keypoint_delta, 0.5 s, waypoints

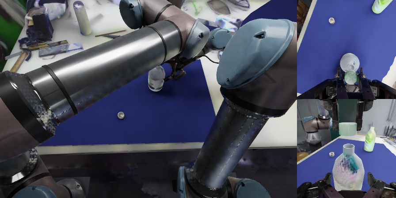R 71 637 461, -82 47 -33, -36 0 93, 87. L 64 516 454, 0 100 0, -36 0 93, 30. Camera 745, 2 89 45, 100 -2 0

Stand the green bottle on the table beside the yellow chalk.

R478512490500500499500500499 L500500500505500489496500512
